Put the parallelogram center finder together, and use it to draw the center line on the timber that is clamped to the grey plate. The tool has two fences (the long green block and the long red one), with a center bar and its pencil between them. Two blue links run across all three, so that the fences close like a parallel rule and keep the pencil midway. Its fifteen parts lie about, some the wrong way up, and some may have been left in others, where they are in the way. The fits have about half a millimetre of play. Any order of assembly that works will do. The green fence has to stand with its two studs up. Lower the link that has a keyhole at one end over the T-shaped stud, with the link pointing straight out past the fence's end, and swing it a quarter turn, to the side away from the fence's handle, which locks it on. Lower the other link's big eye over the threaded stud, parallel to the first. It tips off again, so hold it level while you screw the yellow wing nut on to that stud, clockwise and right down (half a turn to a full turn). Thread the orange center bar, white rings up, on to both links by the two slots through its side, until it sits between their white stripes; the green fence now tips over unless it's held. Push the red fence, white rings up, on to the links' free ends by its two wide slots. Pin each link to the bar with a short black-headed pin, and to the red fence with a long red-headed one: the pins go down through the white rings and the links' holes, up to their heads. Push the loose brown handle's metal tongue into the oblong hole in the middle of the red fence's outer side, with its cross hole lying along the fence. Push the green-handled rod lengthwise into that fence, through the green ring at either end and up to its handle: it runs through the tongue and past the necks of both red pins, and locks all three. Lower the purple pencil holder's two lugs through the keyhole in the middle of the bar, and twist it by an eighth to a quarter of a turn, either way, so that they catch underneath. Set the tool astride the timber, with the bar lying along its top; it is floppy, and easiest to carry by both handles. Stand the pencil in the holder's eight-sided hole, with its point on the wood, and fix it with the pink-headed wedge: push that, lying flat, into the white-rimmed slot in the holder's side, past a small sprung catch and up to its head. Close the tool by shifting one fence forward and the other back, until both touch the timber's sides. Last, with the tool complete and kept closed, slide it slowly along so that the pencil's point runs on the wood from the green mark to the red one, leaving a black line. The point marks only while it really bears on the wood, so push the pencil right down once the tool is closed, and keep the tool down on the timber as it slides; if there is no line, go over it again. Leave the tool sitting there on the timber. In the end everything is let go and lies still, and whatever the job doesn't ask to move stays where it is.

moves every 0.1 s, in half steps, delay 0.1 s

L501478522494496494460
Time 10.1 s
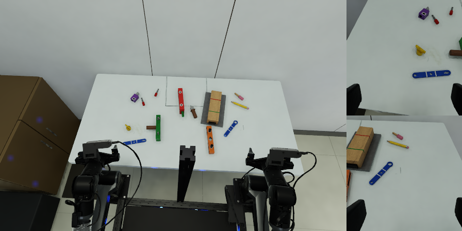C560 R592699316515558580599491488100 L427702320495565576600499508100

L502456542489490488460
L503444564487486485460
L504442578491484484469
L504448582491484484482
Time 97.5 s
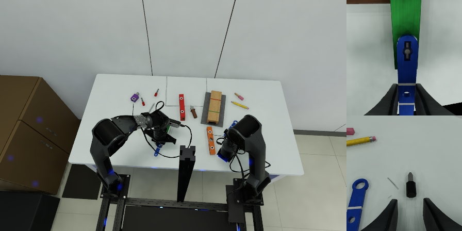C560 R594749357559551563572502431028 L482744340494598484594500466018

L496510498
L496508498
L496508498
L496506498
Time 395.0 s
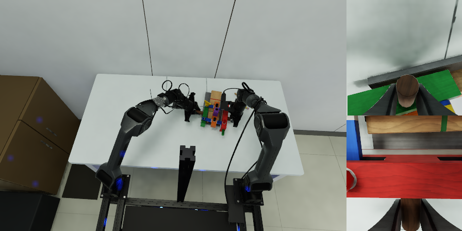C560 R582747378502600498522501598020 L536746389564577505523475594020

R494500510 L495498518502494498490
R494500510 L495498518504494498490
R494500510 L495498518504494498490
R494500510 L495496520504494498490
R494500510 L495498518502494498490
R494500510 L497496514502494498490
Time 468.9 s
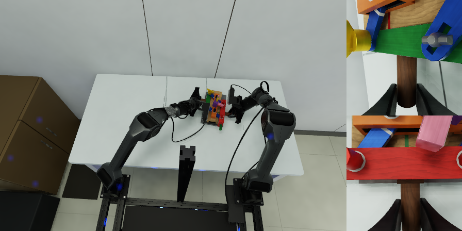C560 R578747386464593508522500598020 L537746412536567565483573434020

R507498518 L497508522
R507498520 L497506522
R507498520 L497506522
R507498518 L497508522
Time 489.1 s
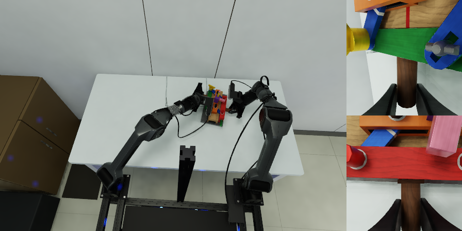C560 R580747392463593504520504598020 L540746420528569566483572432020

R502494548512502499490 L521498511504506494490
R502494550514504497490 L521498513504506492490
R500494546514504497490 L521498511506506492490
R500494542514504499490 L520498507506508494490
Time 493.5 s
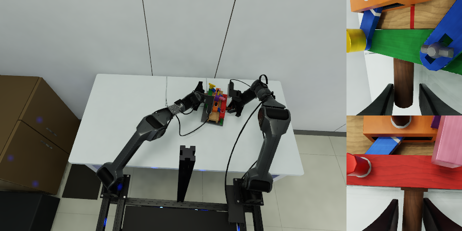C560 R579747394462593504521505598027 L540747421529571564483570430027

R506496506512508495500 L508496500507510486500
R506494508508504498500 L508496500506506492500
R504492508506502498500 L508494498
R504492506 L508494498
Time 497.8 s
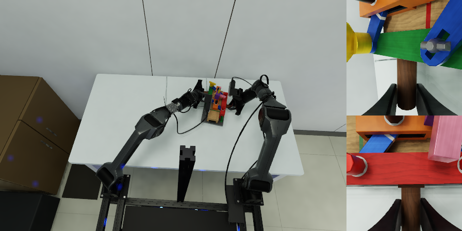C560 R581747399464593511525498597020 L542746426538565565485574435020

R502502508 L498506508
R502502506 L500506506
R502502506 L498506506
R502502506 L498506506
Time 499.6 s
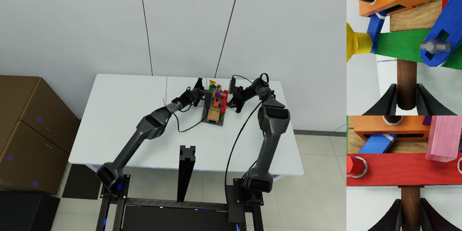C560 R582747402465593512525497597020 L543746429538565565485574435020

R498502496 L498504498
L498504498
L498504498
L498504498
L498504498
L498504498
L498504498
L498504498
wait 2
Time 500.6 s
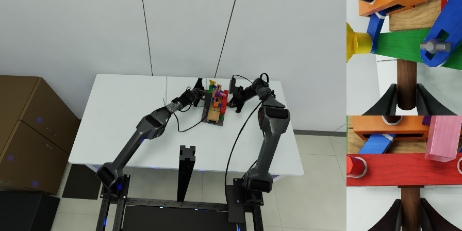C560 R582747402465593512525497597020 L543746428538565565485574434020

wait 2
R498500496 L502502500
R498500494 L504502500
R496500490 L504502498
R496500490 L506500498
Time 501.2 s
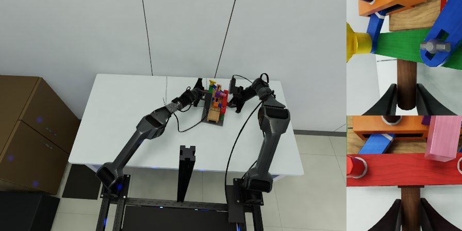C560 R582747402465593513525497597020 L542746428538566565485574434020

R495500488 L506500498
R495500486 L508500498
R495500488 L508500498
R495500488 L508500498
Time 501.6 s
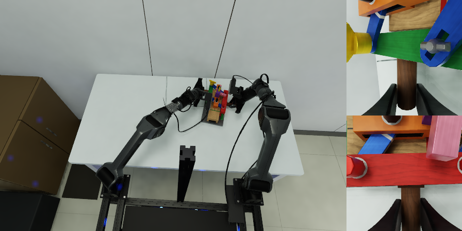C560 R582747402465593514527496596020 L543746428538566565485574434020

R495500488 L508500498
R495500488 L506500498
R495500488 L506500498
R496500490 L506500498
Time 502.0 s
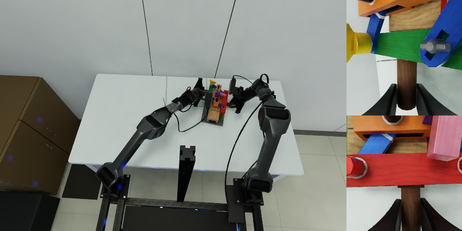C560 R582747402465593514527495596020 L543746428537566565485574434020

R496500490 L506500498
R498502490 L504500498
R498502492 L504500498
R498500492 L504500498
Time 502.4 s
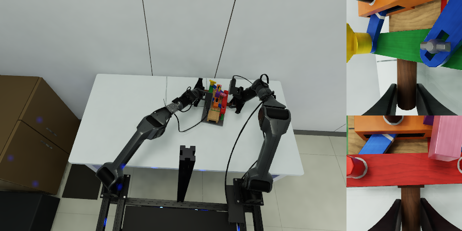C560 R582747401465593514527496596020 L543746428537566565484574434020

R498500492 L504502498
R498500492 L504500498
R498500494
R498500494
R498500494
R498500494
R498500494
R498500496 L502500500500500500530
R498500494 L500500500500500500530
R498500496 L496482492502500500523
L488450491504500500505
L483430483506502500500
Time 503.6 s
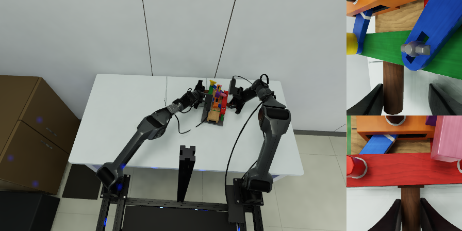C560 R581747401465593513526497596020 L543749426536568564484572432049

L483418483508502498500
R502500506 L483416487508502498500
R502500506 L490428498510502496500
R502500504 L488432505510500496500
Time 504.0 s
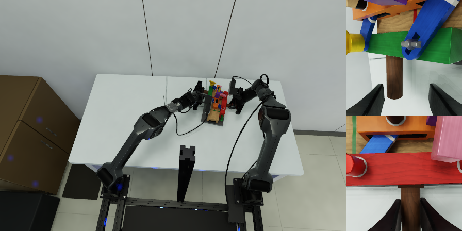C560 R581747400464593512526498597020 L541744421536569562483571431049

R500500504 L486436507510500498500
R500500504 L486436505510500498500
R500500504 L488434507510500498500
L488436509510500496500
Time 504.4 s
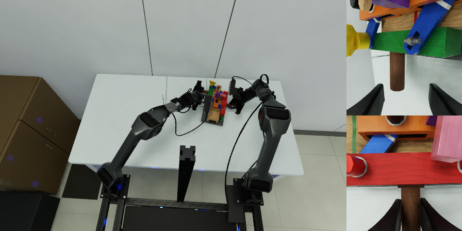C560 R581747400464593512526498597020 L540741419536569563483571431049

L488436509510502496500
L488438509510502498500
L490442510510502498500
R498500502 L493448514510502498500
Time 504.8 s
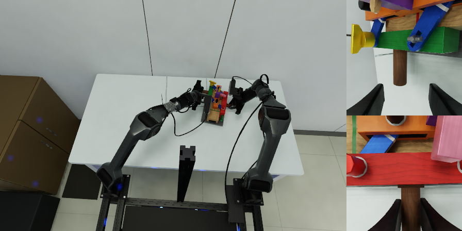C560 R581747400465593512526498597020 L539738417536569563484571431049

R498500502502498500490 L493452514510500498500
R498500500 L493454516510500498500
L493454516510500498500
L495452516510502498500
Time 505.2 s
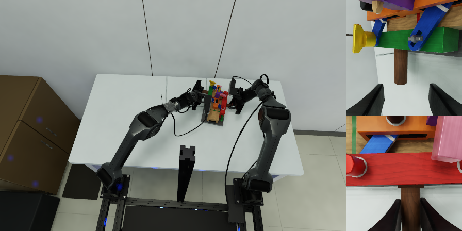C560 R581747400465593512526497597020 L539738417536569563484571432049

L495460514508502498500
L493474514
L494486510
L496494506
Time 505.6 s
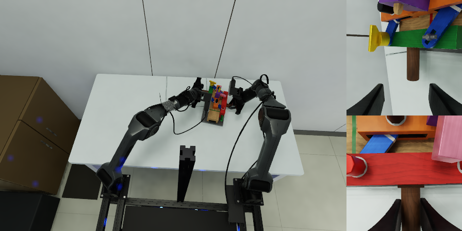C560 R581747400465593512525497597020 L538733418537566565483574434049

L500496502
L502496502
L502496502
hold
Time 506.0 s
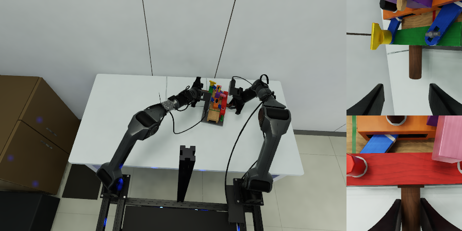C560 R581747400465593512525497597020 L538732419537566565483574435049

hold
hold
hold
R498500500500500500530
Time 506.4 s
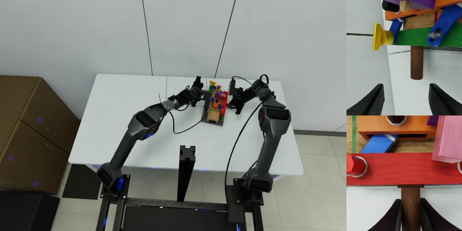C560 R581747400465593512525497597020 L538732419537566565483574435049

R498500500500500500530
R506482500500502500523
R520458507502508500505
R528434507504508500500
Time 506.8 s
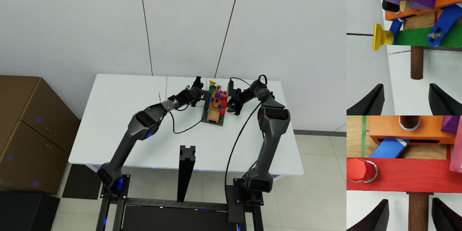C560 R579747398464593510521498598048 L538732419538566565484574435049

R538412506504510500500
R542402506504510498500
R542402504504510498500
R532430504504510496500
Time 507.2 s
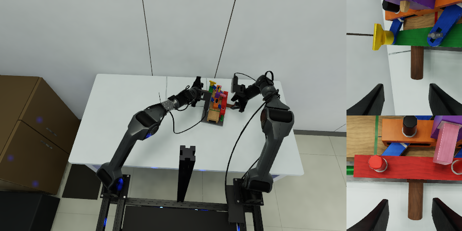C560 R582736397463592510521498598048 L538732419538566565484574435049

R524460507502510496500
R520478509502510498500
R519484511502508498500
R519486511504508498500
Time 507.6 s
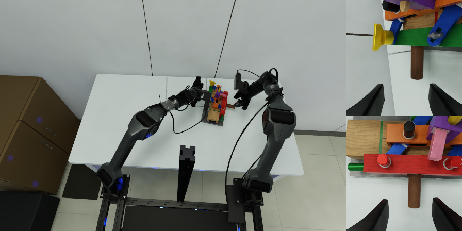C560 R583731397463592510521498598048 L538732419538566565484574435049

R519486513504510498500
R514490509502508498500
R510492508502506498500
R506494506
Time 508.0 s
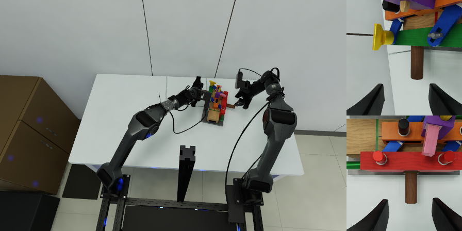C560 R585730398464593512524497597048 L538732419538566565484574435049

R502496502
hold
hold
hold
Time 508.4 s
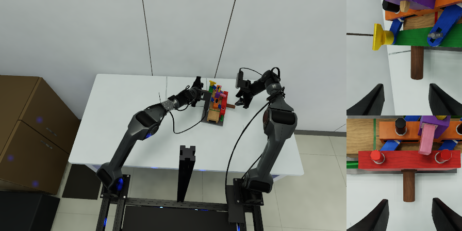C560 R586729398464593512525497597048 L538732419538566565484574435049

hold
hold
hold
hold
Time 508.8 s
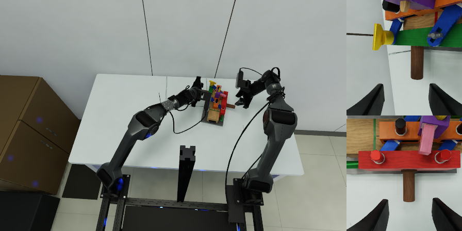C560 R586729398464593512525496597048 L538732419538566565484574435049

hold
hold
hold
hold
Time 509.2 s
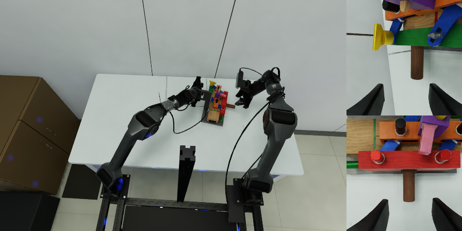C560 R586729398464593512525496597048 L538732419538566565484574435049

hold
hold
hold
hold
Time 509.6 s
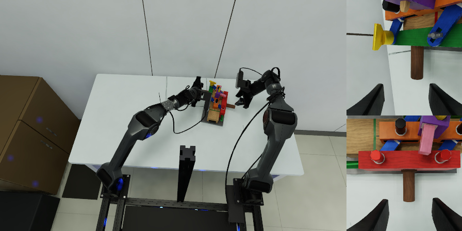C560 R586729398464593512525496597048 L538732419538566565484574435049

done
